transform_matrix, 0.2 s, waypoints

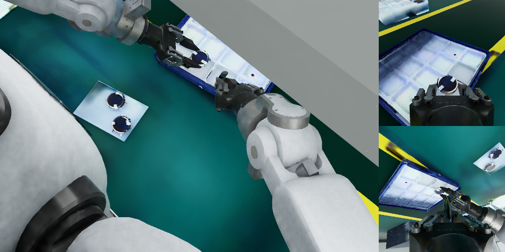R 398 -13 197, 34 71 -61, -80 56 20, 13. L 474 127 52, 55 -50 -67, -68 -73 -1, 45. Camera 15 -307 985, 31 31 -90, 71 -70 0
right matrix: -0.488 -0.803 0.342 0.398 -0.420 0.560 0.714 -0.013 -0.765 0.205 -0.611 0.197; gripper: 0.013
left matrix: 0.486 -0.681 0.548 0.474 -0.461 -0.732 -0.502 0.127 0.743 -0.008 -0.670 0.052; gripper: 0.045

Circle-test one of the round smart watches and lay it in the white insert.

right matrix: -0.490 -0.804 0.338 0.397 -0.420 0.557 0.716 -0.012 -0.764 0.209 -0.610 0.196; gripper: 0.000
left matrix: 0.484 -0.682 0.548 0.474 -0.460 -0.731 -0.503 0.127 0.744 -0.008 -0.668 0.052; gripper: 0.030
